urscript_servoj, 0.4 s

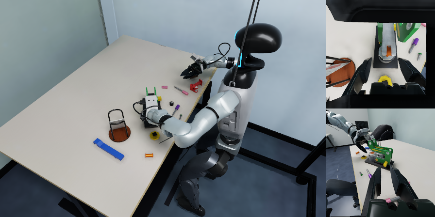R joints -5 -62 4 -14 50 7 47, 273 -109 143, 44 88 -17, 89 -45 0, 20. L joints -49 82 -57 -13 -65 22 -20, 299 152 83, 46 -56 -69, -77 -63 -1, 64. Camera -94 711 843, 35 -59 -73, -86 -52 1
servoj([-0.0817, -1.0797, 0.0613, -0.2361, 0.8779, 0.1192, 0.8159]) # right
rq_move(194) # right
servoj([-0.8639, 1.4376, -0.9972, -0.2228, -1.1372, 0.3830, -0.3559]) # left
rq_move(55) # left

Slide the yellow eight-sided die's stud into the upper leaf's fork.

servoj([-0.4856, 1.6379, -1.0308, -0.2601, -1.1523, -0.1316, -0.2845]) # left
rq_move(50) # left
